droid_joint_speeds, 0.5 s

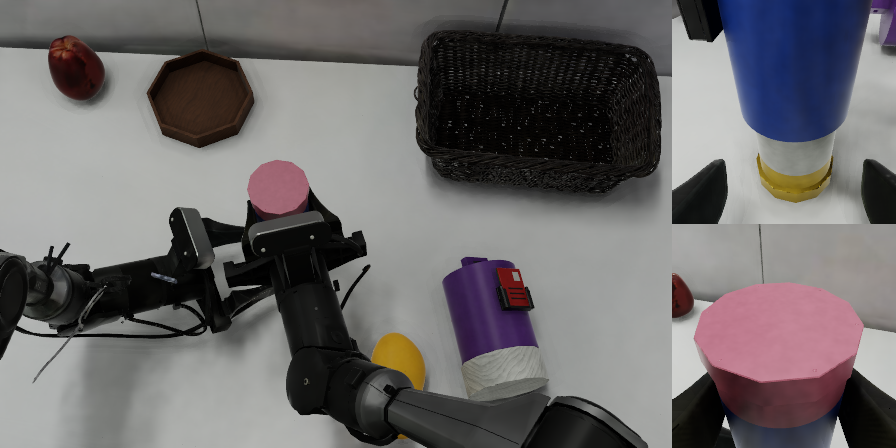R joints 60 119 -67 58 -47 -36, 384 69 170, 91 31 -25, 33 -95 1, 58. L joints -3 126 -45 64 -59 -7, 369 105 44, 41 -83 -38, -90 -44 -1, 69. Camera 16 -16 951, 41 3 -91, 7 -100 0

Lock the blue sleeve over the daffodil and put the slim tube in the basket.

[-0.04, -0.26, -0.05, 0.25, 0.13, -0.36, 0.53, 0.00, 0.00, 0.00, 0.00, -0.01, 0.00, 0.30]
